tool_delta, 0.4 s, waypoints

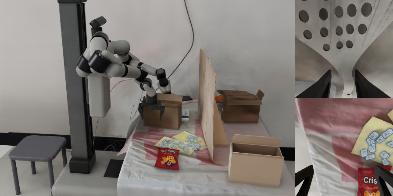R 22 688 1573, -1 100 -1, 99 1 -12, 89. L 157 811 1993, 26 97 3, -13 0 99, 33. Camera 826, 0 34 94, 100 0 0

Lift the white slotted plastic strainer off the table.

R499499501501500499500 L475502453503494518467
